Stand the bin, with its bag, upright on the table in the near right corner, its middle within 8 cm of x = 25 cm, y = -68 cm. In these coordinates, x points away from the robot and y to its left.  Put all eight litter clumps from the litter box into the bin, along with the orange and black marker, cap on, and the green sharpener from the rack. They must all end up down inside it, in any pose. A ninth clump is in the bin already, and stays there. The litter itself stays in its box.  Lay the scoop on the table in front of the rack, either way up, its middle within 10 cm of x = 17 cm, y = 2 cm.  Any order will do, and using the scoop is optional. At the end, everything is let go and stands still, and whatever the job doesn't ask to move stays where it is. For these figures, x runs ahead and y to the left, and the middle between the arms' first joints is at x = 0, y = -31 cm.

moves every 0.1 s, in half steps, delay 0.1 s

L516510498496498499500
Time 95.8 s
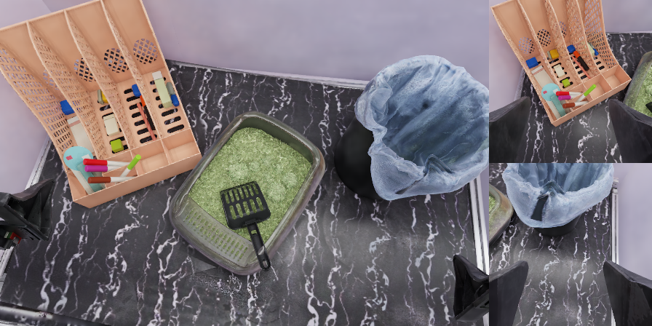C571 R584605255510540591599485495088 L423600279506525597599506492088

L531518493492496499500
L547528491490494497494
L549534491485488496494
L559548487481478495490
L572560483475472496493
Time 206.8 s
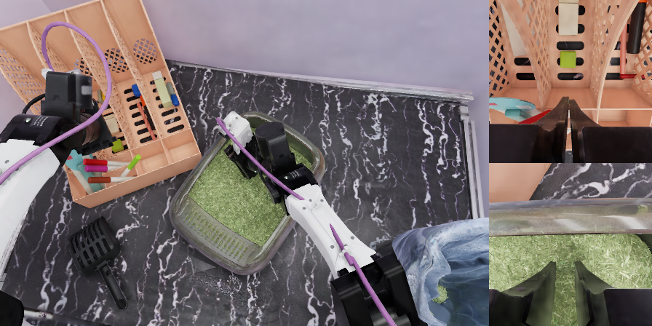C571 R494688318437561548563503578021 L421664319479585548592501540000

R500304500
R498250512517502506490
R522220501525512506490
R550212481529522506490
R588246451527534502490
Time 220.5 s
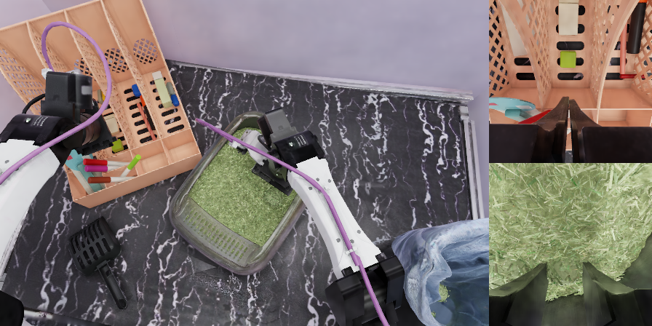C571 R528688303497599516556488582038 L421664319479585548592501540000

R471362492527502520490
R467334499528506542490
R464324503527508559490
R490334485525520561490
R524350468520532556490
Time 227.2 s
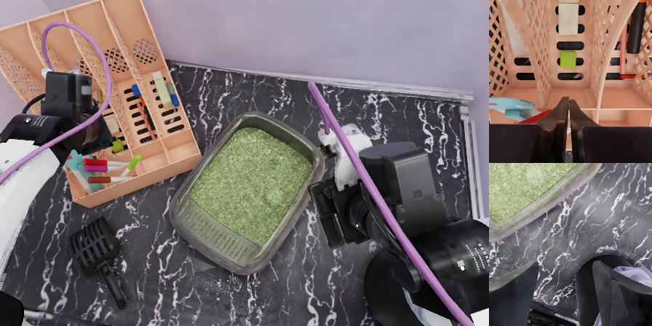C571 R539637278486589542589492546068 L421664319479585548592501540000

R398584592490426487506
R403586583488430488509
R411590569484434488505
R442586535480452489500
R471578506478468491500
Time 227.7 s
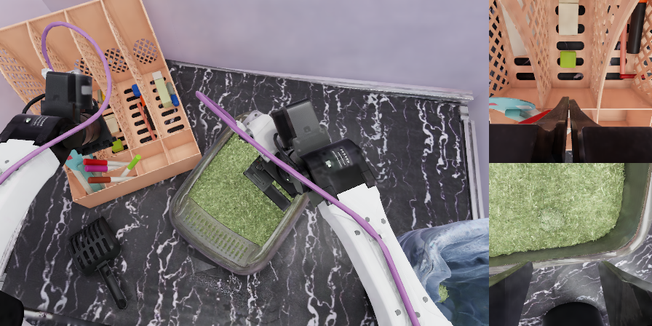C571 R520659298480594528562491578078 L421664319479585548592501540000

R495542482483482494500
R502504484490490499500
R499482490496494503500
R499480490
R499484490
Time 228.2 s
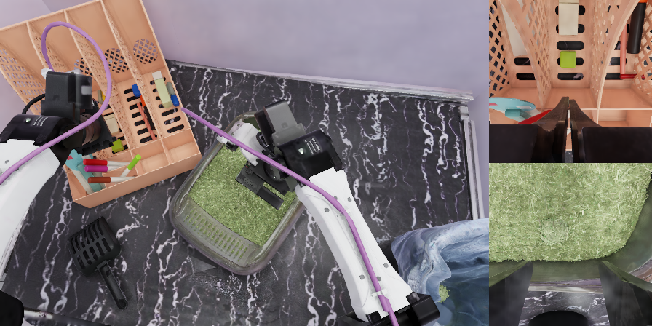C571 R519665297482596521556493583078 L421664319479585548592501540000

R498490488
R499490490
R499492496
R501498496
R502500498
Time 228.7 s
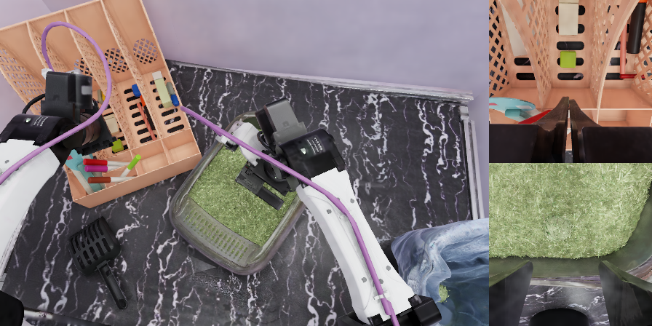C571 R519664295480596519555495583078 L421664319479585548592501540000

hold
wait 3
R500530500493502497500
R497558496487502494500
R495588495485502492500
R497604492483500492500
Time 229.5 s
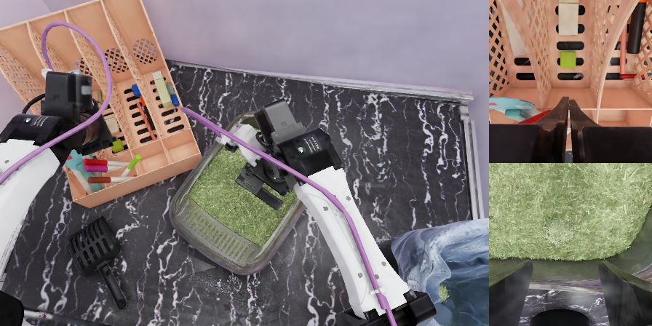C571 R519672295483598512555499583078 L421664319479585548592501540000

R497592494489500495500
R492580501
R491558505
R487542510506500501500
R486518512508500503500
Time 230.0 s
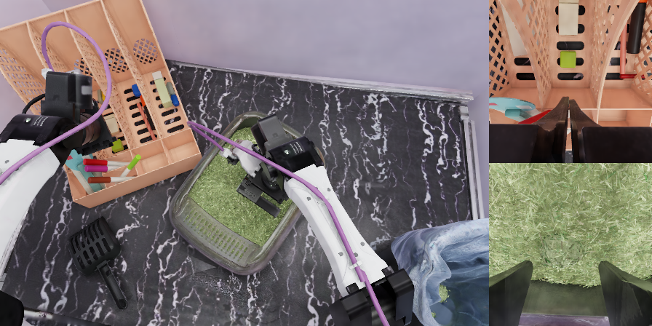C571 R520685293485599506555503583078 L421664319479585548592501540000

R488506512508500503500
R491504507
R492500503
R492500503
R492500503
R492500503
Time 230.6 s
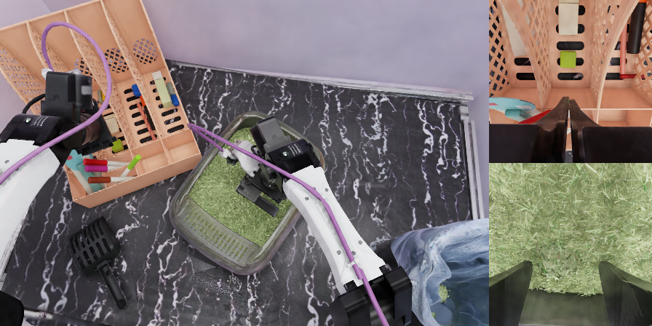C571 R520686294485598508555502583078 L421664319479585548592501540000

R492500503
R492498503
R492498503
R494498503
R494498503
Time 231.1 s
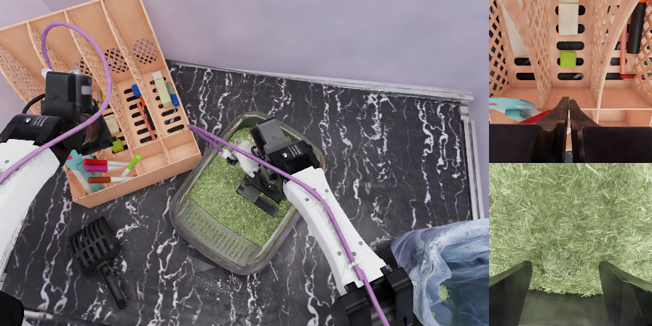C571 R520686294485598509555501584078 L421664319479585548592501540000

R494498503
R494500503
R496500503
R496500503
R496500503
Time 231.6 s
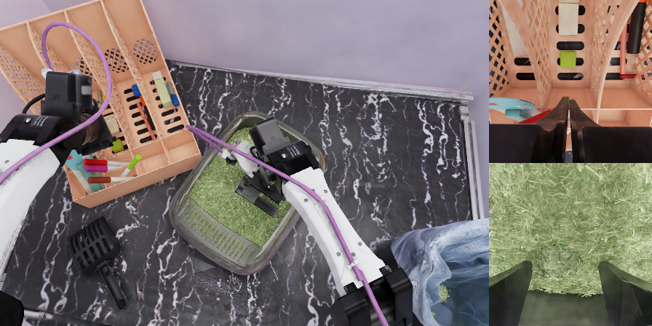C571 R519686294485598509555501583078 L421664319479585548592501540000

R496500503
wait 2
R498500502500500502460
R500500502500500502460
R505500505500500500460
R519502507499502496460
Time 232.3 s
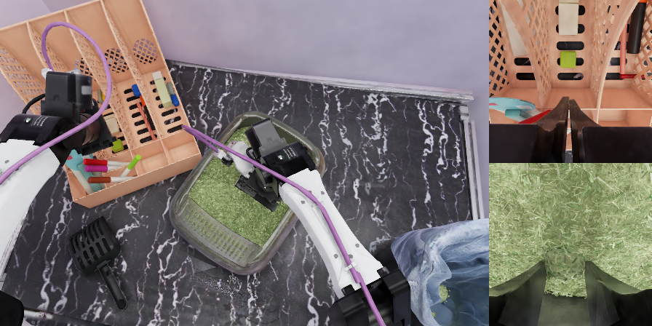C571 R516686294482598510555502584044 L421664319479585548592501540000

R520502501497502494460
R516502498497500494460
R516502498497500494490
R514502498
R514502496
R512502496
R509502493
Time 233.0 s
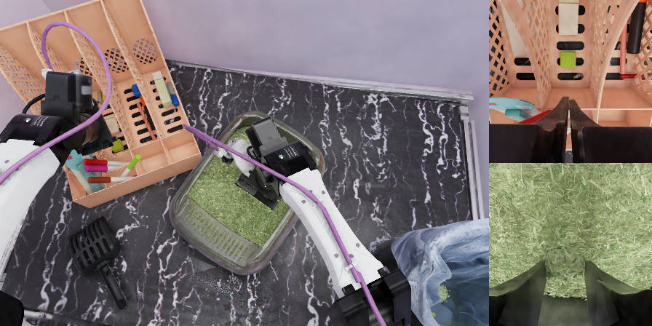C571 R517686295483598511556501583044 L421664319479585548592501540000

R505502491
R501502492
R499500492
R499500494
R499500494
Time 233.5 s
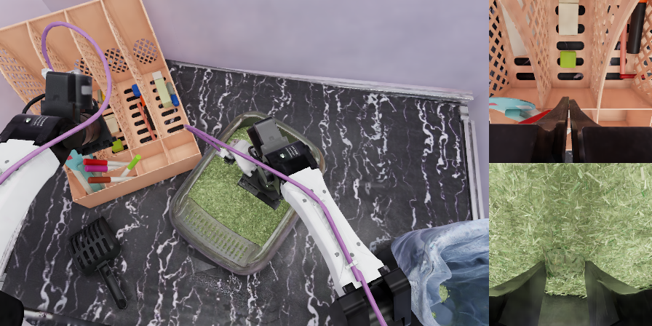C571 R518686294484598510555500583044 L421664319479585548592501540000

R497500496
R497500496
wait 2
R498472498502500502490
R498444498505500503490
R496400501509502509490
R495360505516504516490
R495318505524510527490
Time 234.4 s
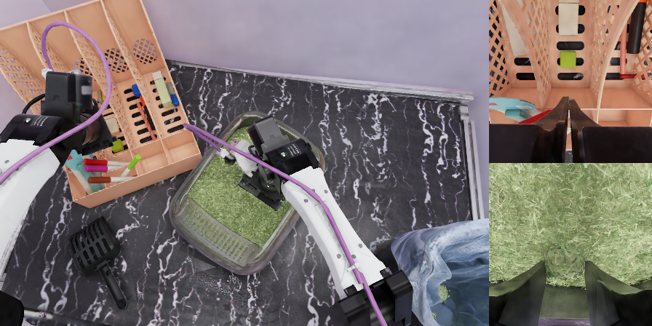C571 R519681293485598509555501583044 L421664319479585548592501540000

R496284503529518536490
R520272483534532540490
R540276466536544539490
R568308438533558532490
R579336432532566528490
